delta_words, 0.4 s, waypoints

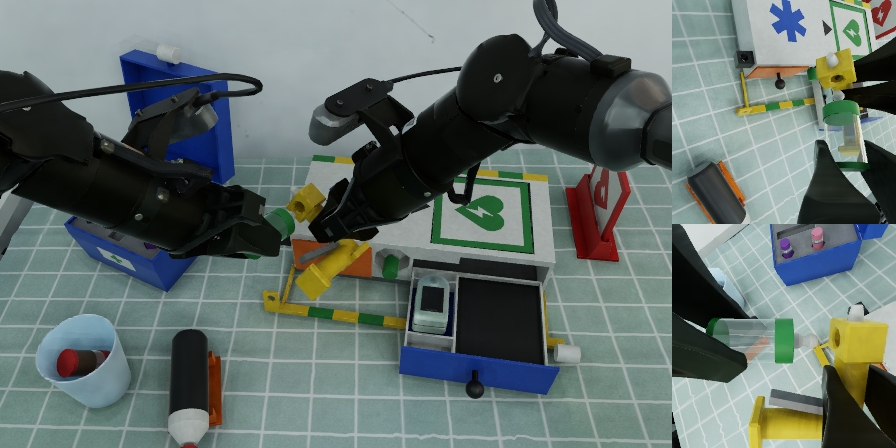R -24 399 356, -65 74 17, 53 28 80, 20. L -86 369 310, 57 78 26, 81 -48 -34, 27. Camera 557, -3 75 66, 100 4 0

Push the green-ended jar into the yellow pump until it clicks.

R right 0 tipaway 0 close 20 L right 6 down 3 away 10 tipaway 1 tipright 1 close 27
